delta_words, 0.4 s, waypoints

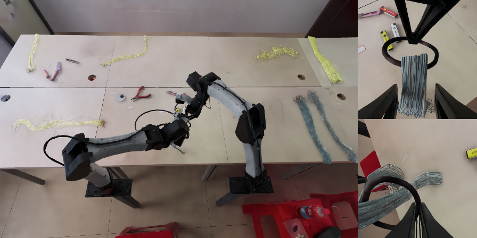R 58 815 478, -41 87 -27, 30 41 86, 7. L 18 801 402, 33 73 59, 87 1 -50, 45. Camera 968, 2 86 50, 100 -2 0

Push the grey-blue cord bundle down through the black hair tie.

R right 4 up 13 tipaway 10 ccw 1 tipright 5 close 7 L left 31 up 31 near 19 tipnear 1 ccw 1 open 12
